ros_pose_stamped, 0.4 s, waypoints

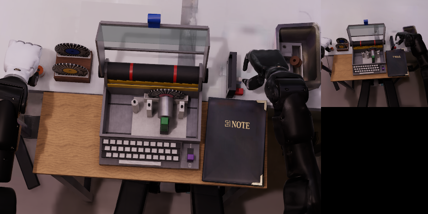R 596 -248 66, -1 53 -85, 99 -8 -6, 24, tips -28 92 161, -33 138 175, -34 100 113, -51 109 108, -69 116 101. L 631 283 55, 2 3 -100, 99 -11 1, 34, tips -11 107 153, -10 168 148, 8 124 97, 22 122 94, 44 125 93. Camera 157 -28 1267, 28 -1 -96, -2 -100 0
right_pose: {position: {x: 0.5958, y: -0.2484, z: 0.0655}, orientation: {x: -0.712, y: -0.645, z: -0.183, w: 0.208}}
right_gripper: {position: 0.0237}
right_thumb: {thumb_x: -0.0283, thumb_y: 0.0917, thumb_z: 0.1605}
right_index: {index_x: -0.0328, index_y: 0.1381, index_z: 0.1748}
right_middle: {middle_x: -0.0345, middle_y: 0.0997, middle_z: 0.1129}
right_ring: {ring_x: -0.0507, ring_y: 0.1085, ring_z: 0.1080}
right_little: {little_x: -0.0695, little_y: 0.1160, little_z: 0.1009}
left_pose: {position: {x: 0.6309, y: 0.2828, z: 0.0554}, orientation: {x: -0.745, y: -0.667, z: -0.018, w: 0.008}}
left_gripper: {position: 0.0337}
left_thumb: {thumb_x: -0.0109, thumb_y: 0.1069, thumb_z: 0.1527}
left_index: {index_x: -0.0097, index_y: 0.1681, index_z: 0.1476}
left_middle: {middle_x: 0.0076, middle_y: 0.1238, middle_z: 0.0970}
left_ring: {ring_x: 0.0225, ring_y: 0.1224, ring_z: 0.0935}
left_little: {little_x: 0.0440, little_y: 0.1250, little_z: 0.0935}

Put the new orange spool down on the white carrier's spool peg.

right_pose: {position: {x: 0.5956, y: -0.2485, z: 0.0653}, orientation: {x: -0.712, y: -0.645, z: -0.182, w: 0.209}}
right_gripper: {position: 0.0214}
right_thumb: {thumb_x: -0.0284, thumb_y: 0.0914, thumb_z: 0.1606}
right_index: {index_x: -0.0328, index_y: 0.1386, index_z: 0.1749}
right_middle: {middle_x: -0.0344, middle_y: 0.0997, middle_z: 0.1128}
left_pose: {position: {x: 0.6333, y: 0.2878, z: 0.0156}, orientation: {x: -0.746, y: -0.666, z: -0.003, w: 0.002}}
left_gripper: {position: 0.0399}
left_thumb: {thumb_x: -0.0109, thumb_y: 0.1072, thumb_z: 0.1526}
left_index: {index_x: -0.0097, index_y: 0.1678, index_z: 0.1476}
